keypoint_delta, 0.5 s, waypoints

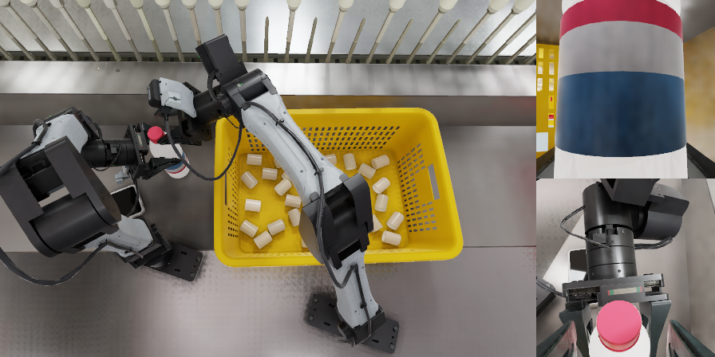R -188 601 304, -88 45 -17, -21 -3 98, 56. L -200 712 303, 81 51 28, -33 0 94, 60. Camera 830, 3 95 32, 100 -3 0

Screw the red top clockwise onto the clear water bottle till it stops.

R487516496498500504504507496 L499503500502504489494504508
